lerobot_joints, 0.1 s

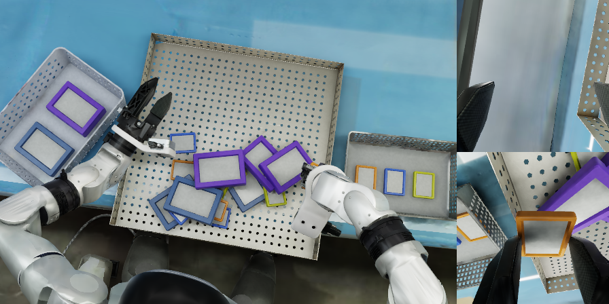R joints -101 -71 108 -7 -23 -27 45, 293 -162 93, 25 2 -97, 15 99 6, 38. L joints -37 58 -68 8 12 8 46, 374 152 117, 93 -34 10, 6 -15 -99, 82. Camera 135 -35 966, 19 5 -98, 25 -97 0
{"right_j1.pos": -100.9, "right_j2.pos": -70.7, "right_j3.pos": 108.1, "right_j4.pos": -7.4, "right_j5.pos": -22.8, "right_j6.pos": -27.2, "right_j7.pos": 45.1, "right_grip.pos": 45, "left_j1.pos": -36.6, "left_j2.pos": 58.5, "left_j3.pos": -68.2, "left_j4.pos": 7.7, "left_j5.pos": 12.1, "left_j6.pos": 7.8, "left_j7.pos": 46.2, "left_grip.pos": 97}

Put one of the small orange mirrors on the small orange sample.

{"right_j1.pos": -101.1, "right_j2.pos": -72.2, "right_j3.pos": 108.3, "right_j4.pos": -4.4, "right_j5.pos": -25.8, "right_j6.pos": -31.2, "right_j7.pos": 41.7, "right_grip.pos": 26, "left_j1.pos": -40.1, "left_j2.pos": 60.0, "left_j3.pos": -72.3, "left_j4.pos": 10.8, "left_j5.pos": 20.3, "left_j6.pos": 4.5, "left_j7.pos": 44.5, "left_grip.pos": 97}
